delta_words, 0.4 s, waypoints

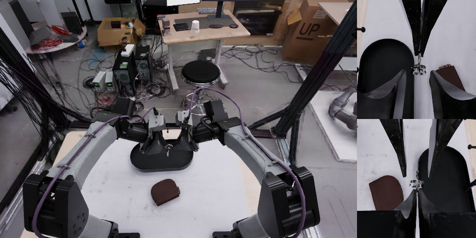R -19 592 370, -94 33 -4, -4 1 100, 2. L -57 593 371, 89 46 3, 5 -3 -100, 31. Camera 809, -1 76 65, 100 1 0

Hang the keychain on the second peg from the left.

R right 0 close 2 L up 1 tipaway 1 open 1
